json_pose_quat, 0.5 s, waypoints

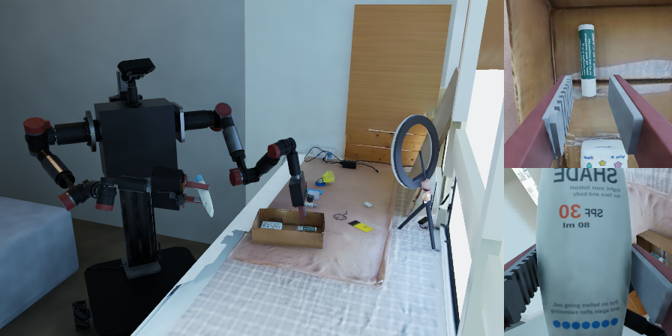R 675 77 299, 42 89 -15, -41 5 -91, 53. L 538 524 74, 11 17 -98, 81 -58 -1, 25. Base. Head 28 46. Camera 1875 -320 843, -85 40 -34, 42 91 0
{"right": {"position": [0.675, 0.077, 0.299], "rotation": [0.653, -0.690, 0.311, -0.012], "gripper": 0.053}, "left": {"position": [0.538, 0.524, 0.074], "rotation": [0.048, -0.884, -0.456, -0.087], "gripper": 0.025}, "base": [0.000, 0.000, 0.000], "head": [0.489, 0.801]}

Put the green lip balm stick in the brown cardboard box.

{"right": {"rotation": [0.654, -0.690, 0.311, -0.012], "gripper": 0.012}, "left": {"position": [0.539, 0.524, 0.157], "rotation": [0.049, -0.884, -0.456, -0.090], "gripper": 0.070}, "head": [0.488, 0.801]}
